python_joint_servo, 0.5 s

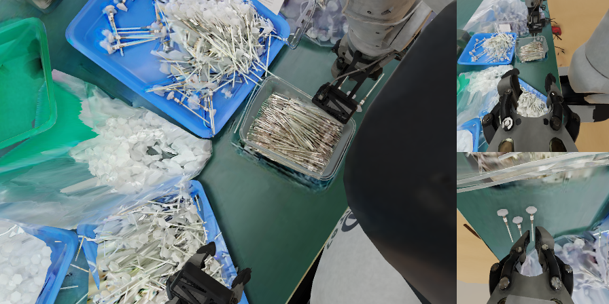R joints 29 -91 -106 -122 -2 12 -17, 222 -301 20, 0 7 -100, 100 -2 0, 10. L joints 65 -7 -29 -128 61 -28 14, 211 103 206, 5 -92 -39, -100 -3 -7, 49. Camera 200 111 1078, 11 -16 -98, -82 -57 0
right.servo_j([0.498, -1.592, -1.857, -2.135, -0.034, 0.218, -0.291])
right.gripper.move(0.010)
left.servo_j([1.139, -0.126, -0.514, -2.240, 1.057, -0.494, 0.249])
left.gripper.move(0.049)

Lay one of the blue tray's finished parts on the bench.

right.servo_j([0.871, -1.563, -1.621, -2.271, 0.536, -0.016, -0.022])
right.gripper.move(0.009)
left.gripper.move(0.050)
